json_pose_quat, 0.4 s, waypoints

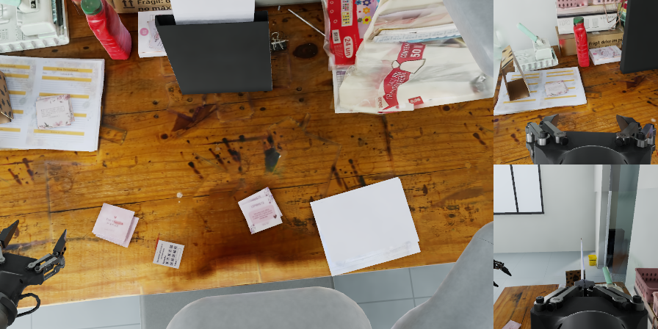R 626 -77 447, 5 96 -27, 100 -5 1, 1. L 297 330 202, 78 -23 -58, -28 -96 -1, 89. Camera 98 -23 1314, 24 -2 -97, -10 -100 0
{"right": {"position": [0.626, -0.077, 0.447], "rotation": [0.415, -0.576, -0.551, -0.440], "gripper": 0.001}, "left": {"position": [0.297, 0.330, 0.202], "rotation": [0.062, 0.879, -0.129, 0.454], "gripper": 0.089}}

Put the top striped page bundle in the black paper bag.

{"right": {"position": [0.626, -0.078, 0.380], "rotation": [0.414, -0.580, -0.549, -0.436], "gripper": 0.000}}
